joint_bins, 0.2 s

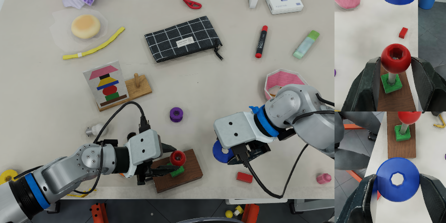R joints -90 -80 57 -23 47 43 79, 220 -109 163, -8 49 -87, 98 18 1, 50. L joints -68 78 -68 -30 -70 12 -26, 225 -2 135, 1 -89 -45, -100 -3 2, 33. Camera 76 32 671, 43 -7 -90, -15 -99 0

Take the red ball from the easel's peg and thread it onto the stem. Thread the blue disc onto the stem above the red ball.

128 129 128 129 127 127 129 131 131 126 126 131 132 125 128 0
